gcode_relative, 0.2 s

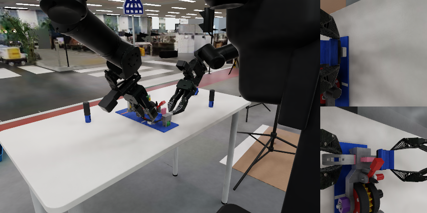R 359 -48 49, -1 71 -71, 100 1 0, 22. L 358 100 66, 1 -52 -86, 100 1 1, 54. Camera -232 644 403, 65 -68 -34, -72 -70 0

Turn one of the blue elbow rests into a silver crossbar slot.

T1 G91 G1 X0.6 Y0.2 Z0.7 A0.0 B0.0 C0.0 S0.0
T2 G91 G1 X0.2 Y2.0 Z0.7 A0.1 B0.1 C0.3 S13.1
